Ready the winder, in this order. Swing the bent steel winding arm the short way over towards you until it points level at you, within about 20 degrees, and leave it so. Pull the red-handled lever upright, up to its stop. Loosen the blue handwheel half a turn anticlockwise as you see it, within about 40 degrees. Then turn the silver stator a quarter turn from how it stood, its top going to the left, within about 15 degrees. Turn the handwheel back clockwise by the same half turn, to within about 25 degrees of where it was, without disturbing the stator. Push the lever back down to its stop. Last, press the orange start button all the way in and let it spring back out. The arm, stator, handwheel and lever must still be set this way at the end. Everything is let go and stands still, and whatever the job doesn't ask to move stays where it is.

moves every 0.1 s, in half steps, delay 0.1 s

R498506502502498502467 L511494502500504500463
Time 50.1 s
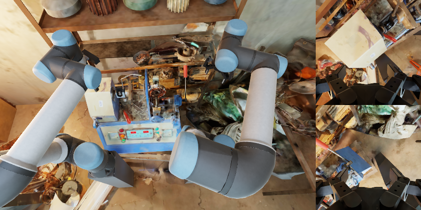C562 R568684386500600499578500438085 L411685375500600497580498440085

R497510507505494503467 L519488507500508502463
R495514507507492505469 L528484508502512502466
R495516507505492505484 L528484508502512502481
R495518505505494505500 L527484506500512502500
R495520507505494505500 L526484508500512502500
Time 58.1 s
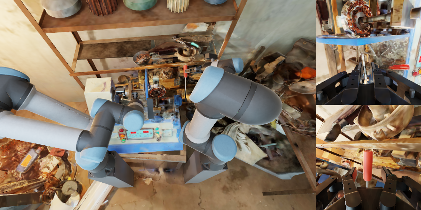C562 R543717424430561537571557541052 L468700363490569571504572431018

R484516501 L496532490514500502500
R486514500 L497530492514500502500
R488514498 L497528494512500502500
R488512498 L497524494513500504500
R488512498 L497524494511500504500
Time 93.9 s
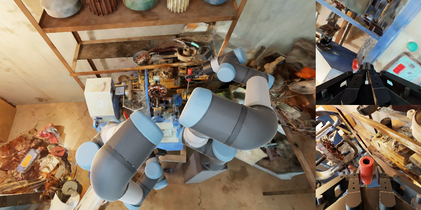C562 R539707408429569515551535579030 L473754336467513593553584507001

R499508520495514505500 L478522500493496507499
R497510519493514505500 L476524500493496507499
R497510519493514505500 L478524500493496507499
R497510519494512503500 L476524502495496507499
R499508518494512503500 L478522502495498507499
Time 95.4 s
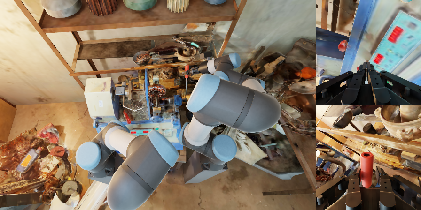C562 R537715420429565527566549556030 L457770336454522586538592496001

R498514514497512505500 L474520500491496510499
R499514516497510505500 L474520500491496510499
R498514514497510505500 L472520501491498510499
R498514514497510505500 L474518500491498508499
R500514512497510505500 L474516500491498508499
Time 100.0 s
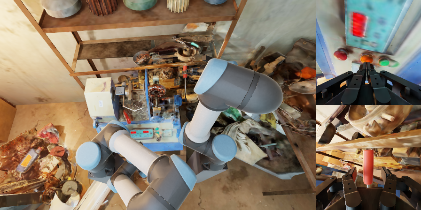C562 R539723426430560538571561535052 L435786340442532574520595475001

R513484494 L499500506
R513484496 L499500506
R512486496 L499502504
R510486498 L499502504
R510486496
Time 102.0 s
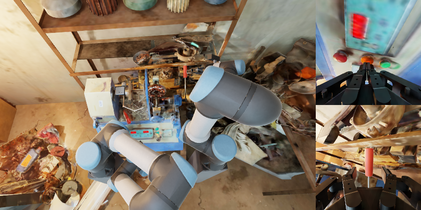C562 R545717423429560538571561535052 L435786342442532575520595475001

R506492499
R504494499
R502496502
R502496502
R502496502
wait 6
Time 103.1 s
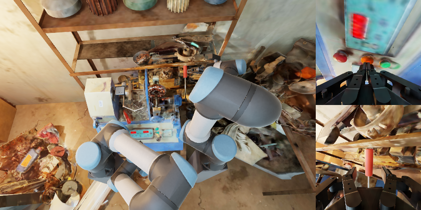C562 R546716423430560539571561536052 L435786342442532575520595475001

L500502502
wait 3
L500500500
hold
hold
L507496493
L512492484
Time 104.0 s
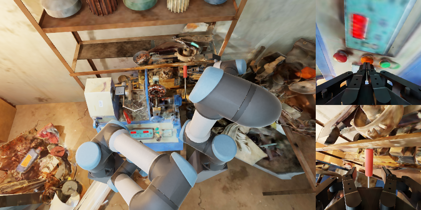C562 R546716423430560539571561536052 L435786341442532574520595475001

L512494484
L512492484500500500540
L512492486500500500540
L513490482500500500540
L512492484500500498540
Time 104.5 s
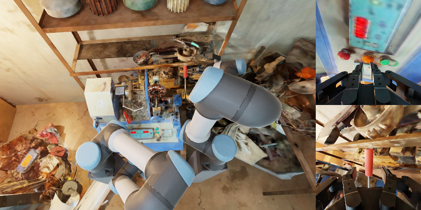C562 R546716423430560539571561536052 L437784338441531575519595475022

L512494484500500498540
L512486484500500498540
L512480484500500500533
L510472486500500500521
L509470490500500500509
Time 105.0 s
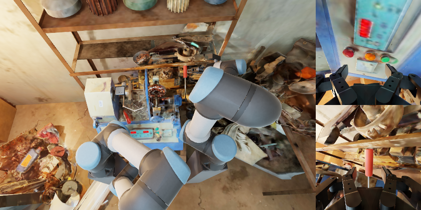C562 R546716423430560539571561536052 L439781335441531575520595476080

L505474493
L503486495
L500494498
hold
hold
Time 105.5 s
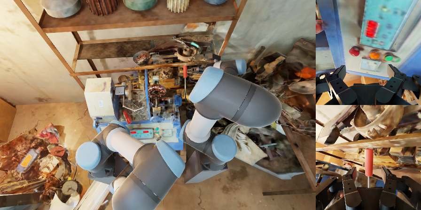C562 R546716423430560539571561536052 L440777334441532575520595475085

hold
hold
hold
hold
hold
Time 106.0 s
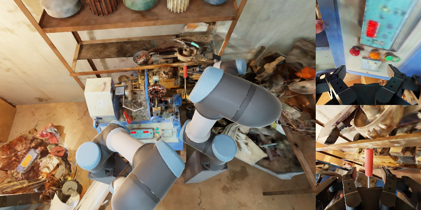C562 R546716423430560539571561536052 L440777334441532575520595475085

hold
hold
hold
hold
hold
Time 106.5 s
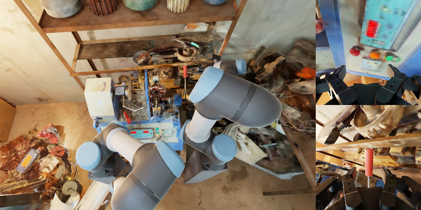C562 R546716423430560539571561536052 L440777334441532575520595475085

done
